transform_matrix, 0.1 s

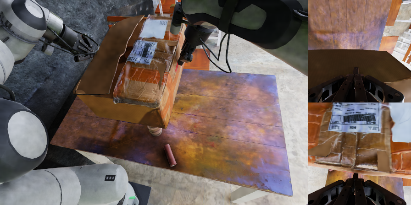R 469 83 425, -4 40 -91, 100 8 -1, 0. L 474 449 419, 31 -34 -89, 95 11 29, 0. Camera -19 -7 896, 51 25 -82, 24 -96 -14
right matrix: -0.068 0.997 -0.037 0.469 0.912 0.077 0.403 0.083 0.404 -0.006 -0.915 0.425; gripper: 0.000
left matrix: 0.004 0.952 0.306 0.474 0.935 0.105 -0.339 0.449 -0.355 0.287 -0.890 0.419; gripper: 0.000

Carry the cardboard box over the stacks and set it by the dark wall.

right matrix: -0.062 0.998 -0.018 0.480 0.900 0.064 0.432 0.145 0.432 0.011 -0.902 0.433
left matrix: 0.073 0.961 0.267 0.466 0.902 0.050 -0.428 0.435 -0.425 0.272 -0.864 0.435
